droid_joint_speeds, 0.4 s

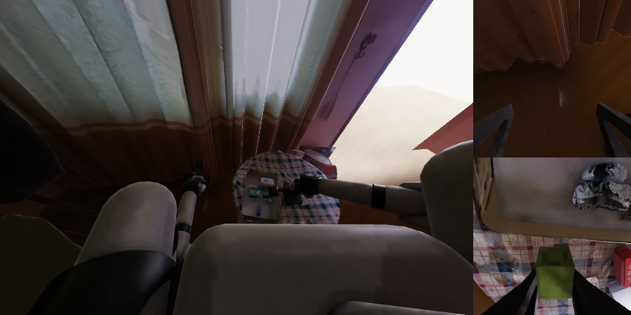R joints -28 57 -66 -115 -19 50 -48, 374 -196 91, 1 0 -100, 100 -5 1, 31. L joints 17 16 2 -109 -4 42 -3, 529 283 78, 71 14 -69, -3 -97 -22, 89. Torso joints 508. Base. Camera 65 61 722, 70 0 -72, 0 -100 0

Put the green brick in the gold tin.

[0.00, -0.40, -0.10, -0.02, -0.06, 0.48, -0.02, 0.70, 0.00, 0.00, 0.00, 0.00, 0.00, 0.00, 0.00, 0.00, 0.000, 0.000, 0.000, 0.000]
